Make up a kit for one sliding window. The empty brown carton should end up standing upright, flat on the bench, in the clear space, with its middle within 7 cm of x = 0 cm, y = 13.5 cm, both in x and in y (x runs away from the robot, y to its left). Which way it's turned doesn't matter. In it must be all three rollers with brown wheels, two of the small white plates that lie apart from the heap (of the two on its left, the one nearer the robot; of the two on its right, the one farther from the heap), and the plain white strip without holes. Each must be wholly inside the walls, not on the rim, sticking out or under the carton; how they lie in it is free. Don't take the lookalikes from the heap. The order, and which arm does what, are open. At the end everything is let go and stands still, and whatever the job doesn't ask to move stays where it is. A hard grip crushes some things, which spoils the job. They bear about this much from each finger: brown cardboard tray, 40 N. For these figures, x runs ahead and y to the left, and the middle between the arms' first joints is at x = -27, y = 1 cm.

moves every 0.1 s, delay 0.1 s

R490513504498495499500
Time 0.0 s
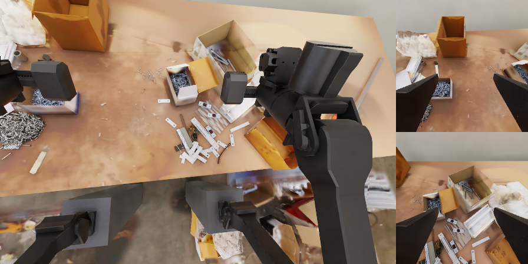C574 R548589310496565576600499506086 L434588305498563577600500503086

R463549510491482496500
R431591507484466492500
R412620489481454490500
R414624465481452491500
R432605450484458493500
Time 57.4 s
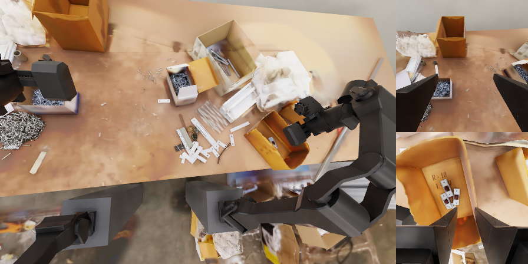C574 R608632288500600500588500547026 L434588305498563577600500503086

R504500507500484500500
R503500505500488500500
R502500503500493500500
R501500501500497500500
hold
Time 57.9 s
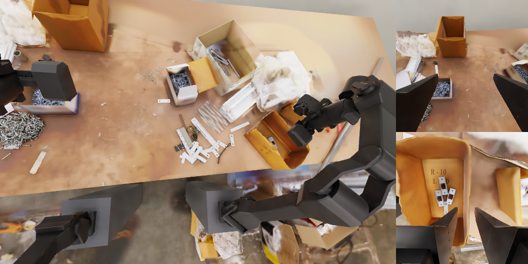C574 R610632291500600499576500565026 L434588305498563577600500503086

hold
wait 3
R501511500
R503533499500501500500
R502539499
R501523499
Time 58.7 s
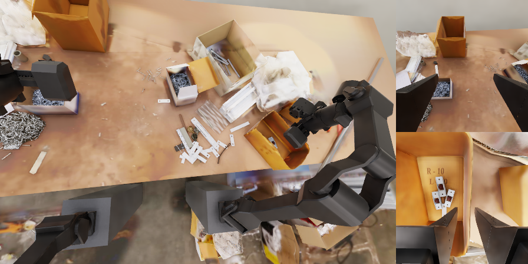C574 R610640290500600500577500564026 L434588305498563577600500503086

R500505500
hold
hold
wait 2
R500501500500500500495
R500501500500500500495
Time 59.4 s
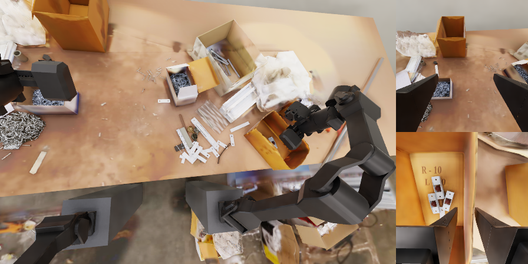C574 R610643290500600499577500564025 L434588305498563577600500503086

R500500500500500500490
R500500500500500500490
R500500500500500500492
R500500500500500500495
R500500500500500500495
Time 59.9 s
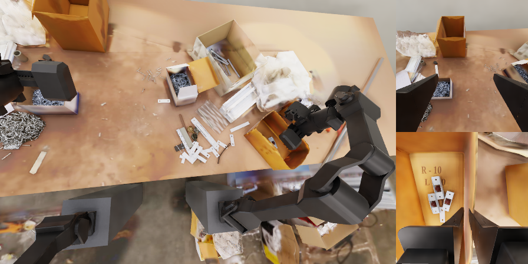C574 R610643290500600499577500564004 L434588305498563577600500503086

hold
hold
hold
R495489499
R490478498
R474470497500508500500
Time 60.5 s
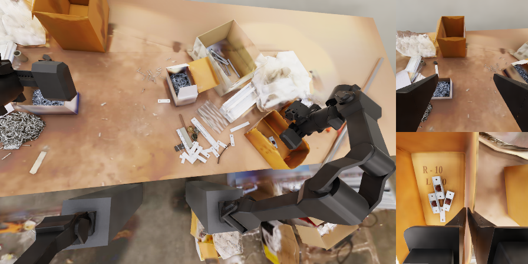C574 R609641290500600500576500564001 L434588305498563577600500503086

R459469495500516500500
R452468494501520500500
R453468494501520500500
R472481496500512501500
R491493499500504500500
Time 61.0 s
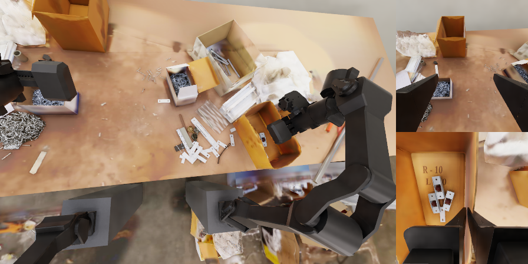C574 R590626288500600500591500542001 L434588305498563577600500503086

hold
hold
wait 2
R499500501
R492500503
R484500506500502500500
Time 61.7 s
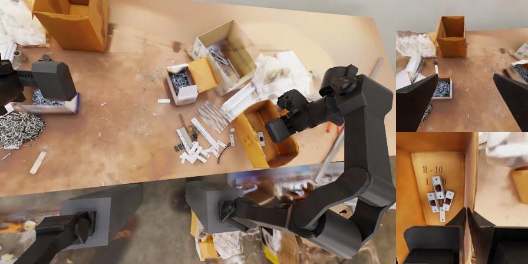C574 R588625288501600500591500541001 L434588305498563577600500503086

R475499509500503501500
R468499511500504501500
R461499510500504500500
R454499509500505500500
R449500507500505501500
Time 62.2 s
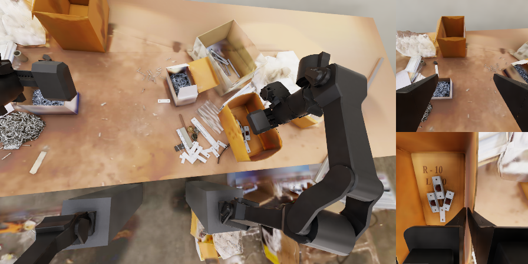C574 R573624292501600500593500536001 L434588305498563577600500503086

R447499504500506501500
R445499500500506500500
R443499495500506501500
R445500491500506501500
R446499487500506501500
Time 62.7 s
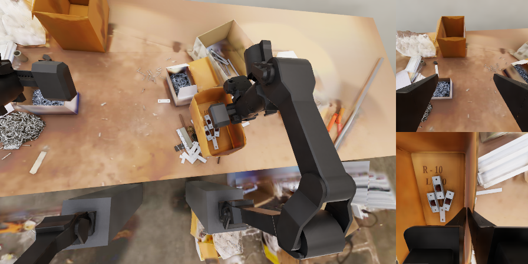C574 R546624293501600500596499526001 L434588305498563577600500503086

R449500484499505500500
R452499482500505500500
R458499480500505500500
R464499480500505501500
R470500481500504501500
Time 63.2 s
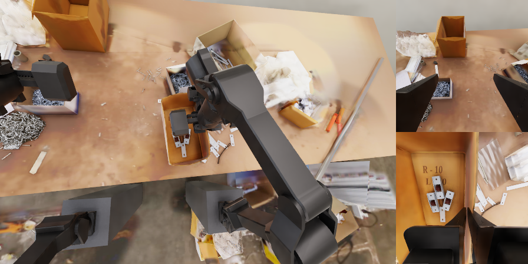C574 R522624285501600500598499517001 L434588305498563577600500503086

R477500483499503500500
R483500488
R490500493
R496500497
hold
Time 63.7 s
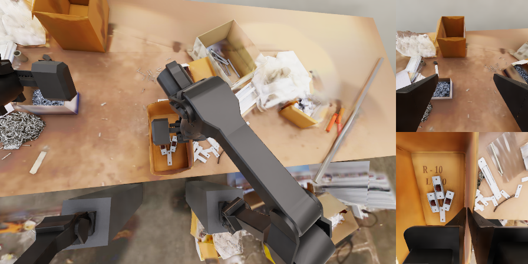C574 R513623278501600500599499514001 L434588305498563577600500503086

hold
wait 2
R483510502
R444535501
R414556492
R425551485
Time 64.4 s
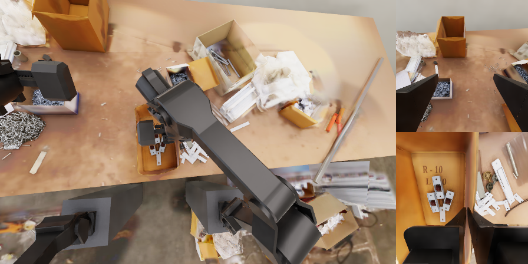C574 R499632278501600500599499514001 L434588305498563577600500503086

R464526490
R493505498
hold
hold
hold
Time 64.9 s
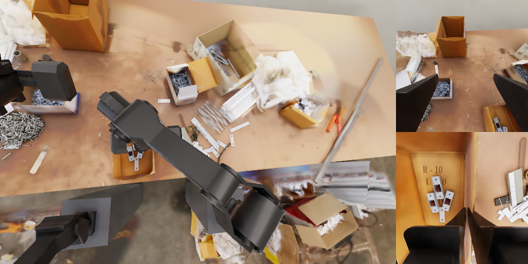C574 R485642275501600500599499513001 L434588305498563577600500503086

hold
R500501500500501500522
R499500500500501500522
R500500500500501500515
hold
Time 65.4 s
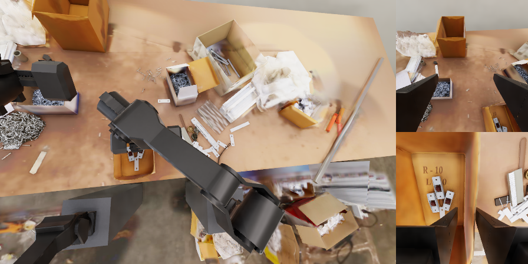C574 R485642275501600500599499513025 L434588305498563577600500503086

hold
hold
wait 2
R501489500
R502477500
R512464502499500501500
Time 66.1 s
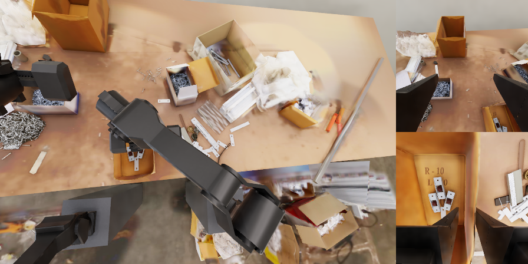C574 R485640275500600500599500513023 L434588305498563577600500503086

R523459502498501500500
R535462504
R541467505498501500500
R526483503
R508494501
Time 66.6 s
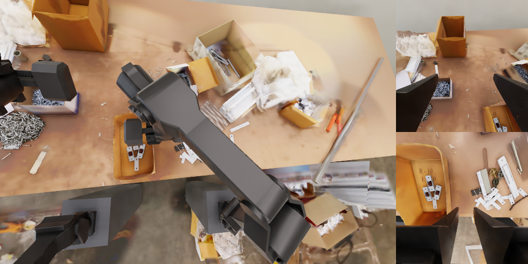C574 R499622277501600497599499511023 L434588305498563577600500503086

hold
hold
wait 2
R503502503
R514509511
R528517519
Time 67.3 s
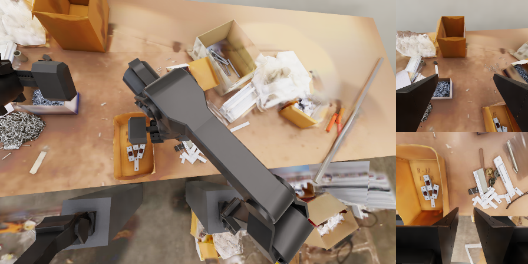C574 R501622278501600497599500511023 L434588305498563577600500503086

R542525526500500499500
R555531526
R565535522
R571536516
R572537507501500499500
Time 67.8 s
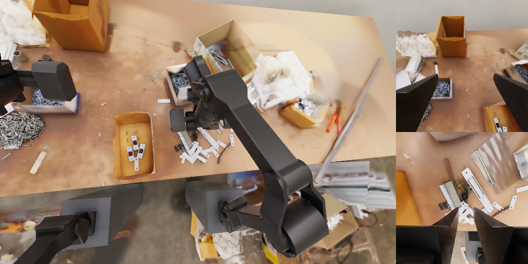C574 R527636289500600496599500511023 L434588305498563577600500503086

R569535498
R561532490
R551526486
R537520486
R522512490
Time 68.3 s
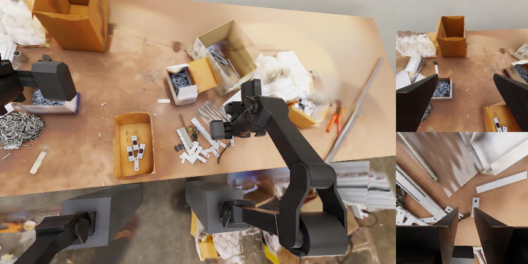C574 R557652286500600497599500511023 L434588305498563577600500503086

R508504496
hold
hold
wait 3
R500505500
R501514501502500500500
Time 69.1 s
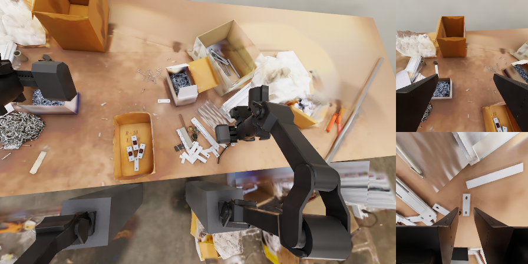C574 R561654284500600497599500511023 L434588305498563577600500503086

R501516501503500500500
R500510499
R500503499
hold
hold
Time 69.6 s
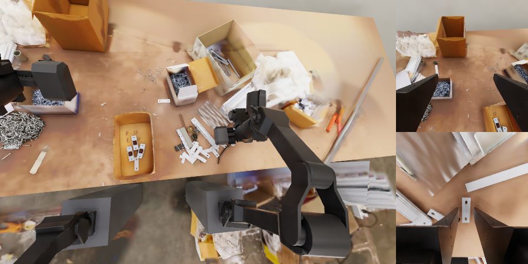C574 R561658285501600500599500511023 L434588305498563577600500503086

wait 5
R500502500
R500503501
R500503500
R500502500
R500502500
R500503499
R500503499
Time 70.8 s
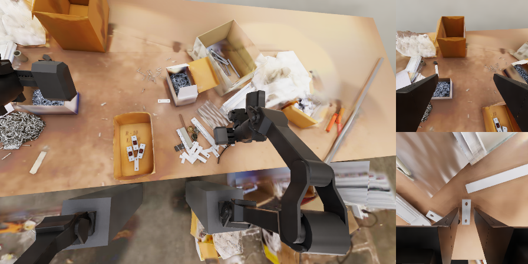C574 R561659285501600500599499511023 L434588305498563577600500503086

R500503500
R500500500
R500500500
hold
hold
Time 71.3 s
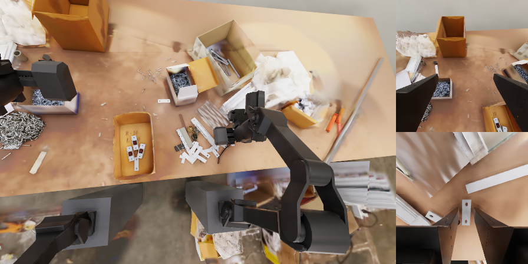C574 R561660285500600500599500511023 L434588305498563577600500503086

R500501500500500500492
R500501500500500500492
R500501501501500500492
R501501500500500499495
hold
hold
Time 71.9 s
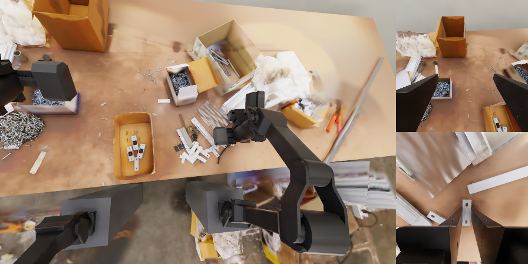C574 R560660285500600500599500511011 L434588305498563577600500503086

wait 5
R502501500
R501498500
R501495500
R501497500
hold
hold
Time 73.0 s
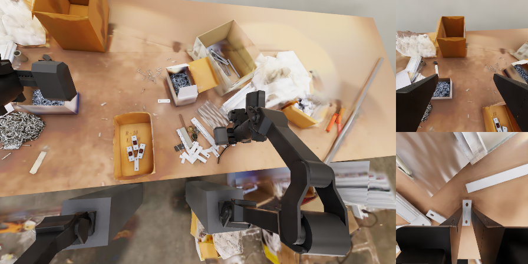C574 R561659285501600500599499511011 L434588305498563577600500503086

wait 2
R498493500
R497487500
R491480498
R486476495
R474472492
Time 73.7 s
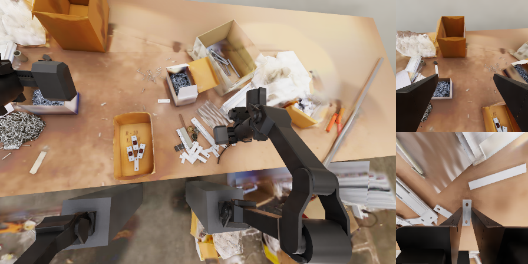C574 R559653284501600500599499511011 L434588305498563577600500503086

R465470489500500501500
R460471488
R460472488
R461472488
R461472488500500501500
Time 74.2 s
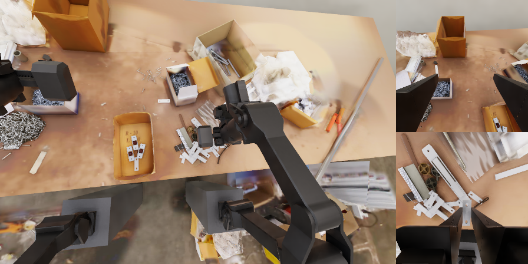C574 R541639279501600500599499511011 L434588305498563577600500503086

R461473487
R461472488
R477484492
R493494498
hold
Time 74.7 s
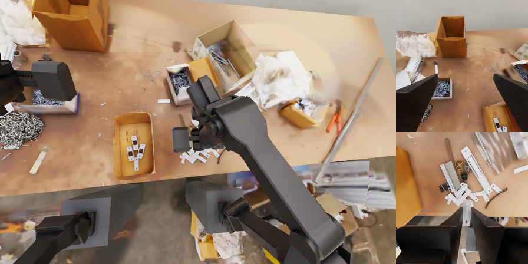C574 R525627274500600501599500511011 L434588305498563577600500503086

hold
hold
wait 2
R494500501
R480499501501500501500
R461498500502500503500
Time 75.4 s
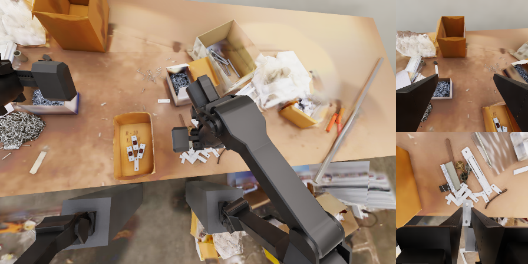C574 R523627275500600501599500512011 L434588305498563577600500503086

R446497496503500504500
R436497490503500504500
R433497483503500505500
R438498478502500506500
R451499478501500505500
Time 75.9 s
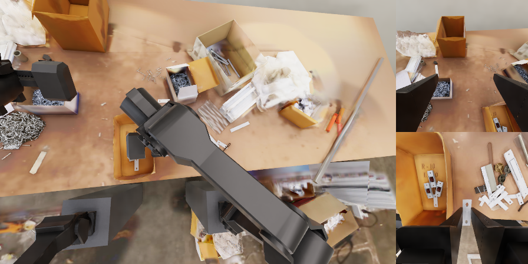C574 R495626270493600506599506512011 L434588305498563577600500503086

R470500484
R487500493
R497499498
hold
hold
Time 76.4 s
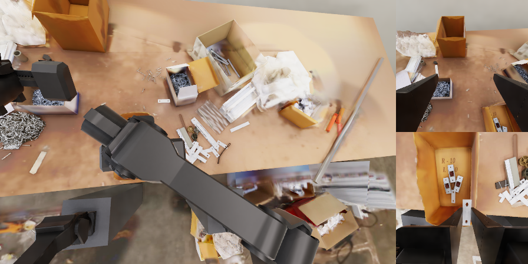C574 R484626264490599507599509512010 L434588305498563577600500503086

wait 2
R492516501499500499500
R476551499496500495500
R467582493494500491500
R475574490494500492500
R489536494497500496500
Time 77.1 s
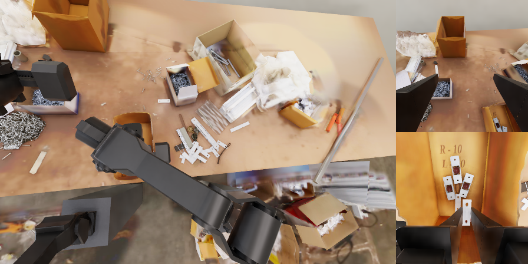C574 R475648263498600501599502512010 L434588305498563577600500503086

R498508500
hold
hold
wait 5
R500500500500500500511
R500500499500500500511
